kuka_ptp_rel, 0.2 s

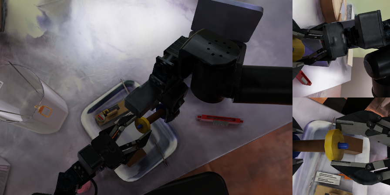R joints -50 -33 78 -102 7 33 81, 335 -51 102, -35 20 -91, 82 53 -20, 43. L joints 25 21 -16 -118 4 4 -43, 305 14 156, 41 -90 -17, -91 -42 0, 42. Camera 206 25 1006, 19 -5 -98, -26 -97 0

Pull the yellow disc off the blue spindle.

R: PTP_REL {A1 -0.05, A2 0.00, A3 0.05, A4 0.05, A5 0.04, A6 -0.02, A7 0.00}
R: GRIP(0.0)
L: PTP_REL {A1 1.05, A2 0.74, A3 1.03, A4 -1.55, A5 0.68, A6 0.44, A7 -0.29}
L: GRIP(0.0)
